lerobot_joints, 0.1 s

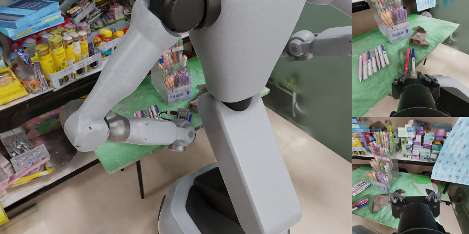R joints -118 51 44 115 30 -5 -12, 313 -328 208, 81 22 -55, 28 -96 4, 90. L joints 61 -45 53 -98 -34 4 -33, 186 42 11, 50 -44 -75, -67 -75 0, 22. Camera -542 531 968, 61 -37 -70, -52 -86 0
{"right_j1.pos": -118.0, "right_j2.pos": 51.3, "right_j3.pos": 44.2, "right_j4.pos": 115.5, "right_j5.pos": 30.2, "right_j6.pos": -4.6, "right_j7.pos": -12.1, "right_grip.pos": 100, "left_j1.pos": 61.3, "left_j2.pos": -45.4, "left_j3.pos": 52.5, "left_j4.pos": -98.0, "left_j5.pos": -34.5, "left_j6.pos": 4.2, "left_j7.pos": -33.3, "left_grip.pos": 25}

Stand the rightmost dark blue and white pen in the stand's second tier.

{"right_j1.pos": -118.0, "right_j2.pos": 51.3, "right_j3.pos": 44.2, "right_j4.pos": 115.5, "right_j5.pos": 30.2, "right_j6.pos": -4.6, "right_j7.pos": -12.1, "right_grip.pos": 100, "left_j1.pos": 61.1, "left_j2.pos": -45.6, "left_j3.pos": 52.5, "left_j4.pos": -97.4, "left_j5.pos": -34.4, "left_j6.pos": 3.9, "left_j7.pos": -33.1, "left_grip.pos": 22}
